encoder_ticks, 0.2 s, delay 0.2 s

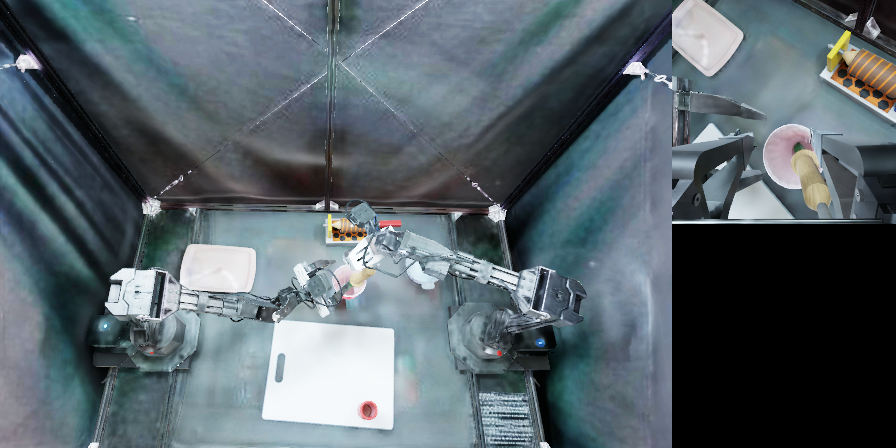R joints -23 -7 12 -3 53 32, 176 -71 248, 22 47 -85, 63 -74 -24, 41. L joints 2 10 29 -61 -38 57, 140 -35 187, 56 -78 -28, 83 52 20, 61. Camera -215 12 1253, 43 -3 -90, 0 -100 4
1785,1967,2181,2016,2648,2417,41,2075,2161,2383,1356,1619,2694,61

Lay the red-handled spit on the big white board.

1718,1959,2176,1941,2672,2697,40,2042,2245,2284,1309,1576,2722,61
